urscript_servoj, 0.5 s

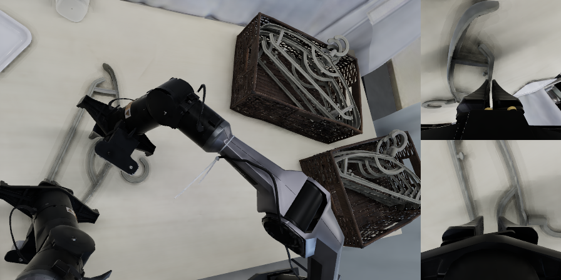R joints 44 139 -120 17 62 -115, 349 121 58, -1 34 -94, -46 -83 -30, 22. L joints -39 90 -23 80 25 90, 255 209 35, 53 9 -84, 30 91 29, 7. Camera 162 206 684, 26 -45 -85, -8 -89 45
servoj([0.7597, 2.4301, -2.0986, 0.2974, 1.0771, -2.0064]) # right
rq_move(198) # right
servoj([-0.6861, 1.5781, -0.3990, 1.3993, 0.4338, 1.5652]) # left
rq_move(236) # left

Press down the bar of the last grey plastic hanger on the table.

servoj([0.7728, 2.4559, -2.1407, 0.2727, 1.1250, -2.0254]) # right
rq_move(200) # right
servoj([-0.6666, 1.6225, -0.3808, 1.5685, 0.4157, 1.4050]) # left
rq_move(238) # left
